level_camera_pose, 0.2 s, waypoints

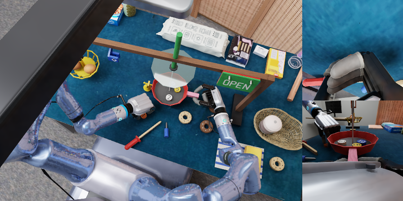R 197 1017 399, -96 16 24, 24 0 97, 17, tips -22 87 131, -28 123 131, -29 83 76, -47 87 73, -63 88 64. L -34 1068 323, 14 93 -33, 86 5 51, 39, tips 33 80 135, 38 137 133, 36 85 76, 53 87 71, 70 91 66. Camera 1083, 0 94 35, 100 0 0
R549754350404516524524500597017t500500500i500500500m500500500r500500500l500500500 L491767331514593467586505551039t500500500i500500500m500500500r500500500l500500500

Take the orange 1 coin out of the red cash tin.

R549754350404516524524500597000i500499500 L491762330513594467586506550047t500501500i500499500
